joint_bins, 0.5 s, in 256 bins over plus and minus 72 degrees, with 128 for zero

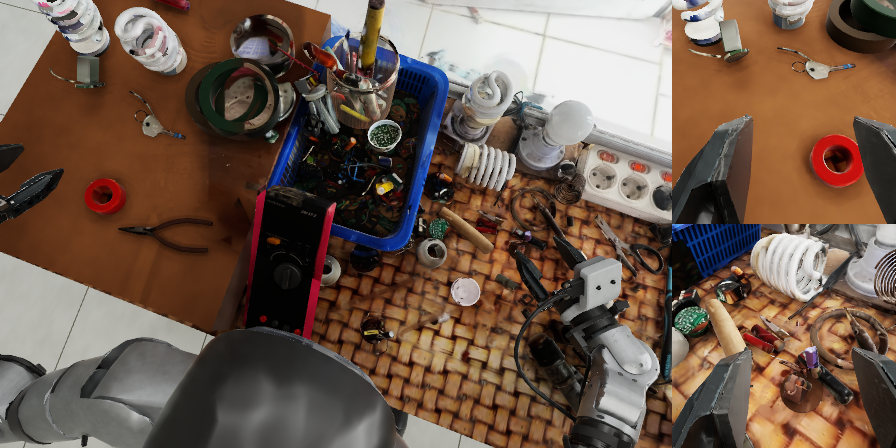R joints -13 -51 5 19 41 2 51, 319 -224 63, 67 65 -36, 68 -73 -5, 56. L joints 34 55 87 -12 -27 56 -75, 147 403 200, 85 -10 -52, -11 -99 1, 55. Camera 112 6 689, 20 8 -98, 38 -92 0

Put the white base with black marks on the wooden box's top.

130 117 131 73 147 184 81 188 128 128 128 128 128 128 128 178
